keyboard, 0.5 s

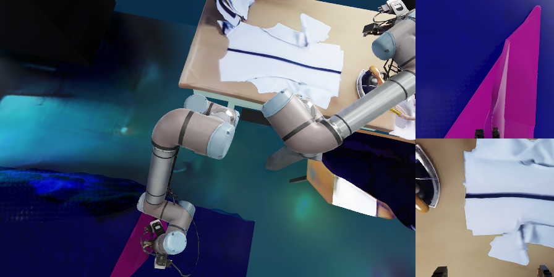R 683 832 646, 11 88 46, -97 0 23, 87. L -251 1184 -202, -45 88 -18, -89 -42 20, 9. Camera 1280, 0 97 25, 100 0 0

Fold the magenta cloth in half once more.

L> d4 f13 s3 i2 q1 j1 x9
